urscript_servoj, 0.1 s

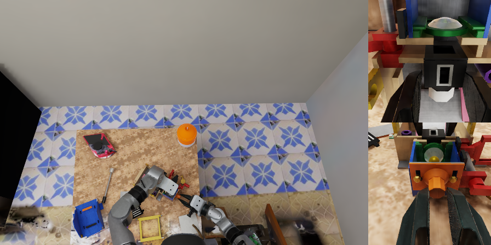R joints -20 -27 45 25 25 -22 23, 260 3 34, 49 83 -26, 86 -51 1, 13. L joints -72 34 -75 29 13 10 -73, 315 98 39, -1 1 -100, -86 50 1, 32. Camera 73 13 1146, 44 -3 -90, -3 -100 2
servoj([-0.3424, -0.4736, 0.7925, 0.4298, 0.4298, -0.3753, 0.3943]) # right
rq_move(213) # right
servoj([-1.2553, 0.6018, -1.3048, 0.5106, 0.2203, 0.1817, -1.2693]) # left
rq_move(156) # left

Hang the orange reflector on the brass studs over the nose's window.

servoj([-0.3545, -0.4356, 0.7929, 0.5273, 0.4228, -0.4360, 0.4180]) # right
rq_move(255) # right
servoj([-1.2590, 0.5965, -1.3039, 0.5138, 0.2203, 0.1741, -1.2726]) # left
rq_move(255) # left
